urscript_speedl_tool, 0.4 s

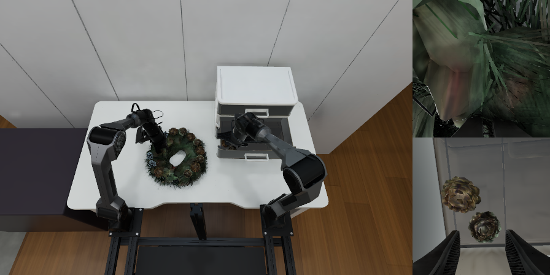R 127 865 459, -6 99 15, 99 7 -8, 40. L -187 990 498, 34 92 -21, -12 27 96, 1. Camera 1040, 1 87 49, 100 -1 0

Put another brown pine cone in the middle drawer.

speedl(in_tool([-0.034, -0.125, -0.057, 0.18, 0.15, -0.41]), a=5) # right
rq_move(107) # right
speedl(in_tool([0.000, 0.000, 0.000, 0.00, 0.00, 0.00]), a=5) # left
rq_move(247) # left
